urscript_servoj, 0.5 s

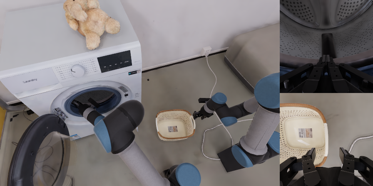R joints -179 -69 150 -173 -82 16, 322 -76 242, 3 14 -99, -25 -96 -14, 51. L joints -155 -37 101 -233 -83 76, 625 731 436, 83 53 -18, -3 -28 -96, 1. Camera -1 486 1371, 50 -16 -85, -31 -95 0
servoj([-3.1211, -1.2021, 2.6096, -3.0123, -1.4320, 0.2806]) # right
rq_move(102) # right
servoj([-2.6978, -0.6532, 1.7628, -4.0647, -1.4469, 1.3324]) # left
rq_move(251) # left

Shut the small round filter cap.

rq_move(101) # right
servoj([-2.7083, -0.6610, 1.7646, -4.0618, -1.4345, 1.3294]) # left
rq_move(255) # left
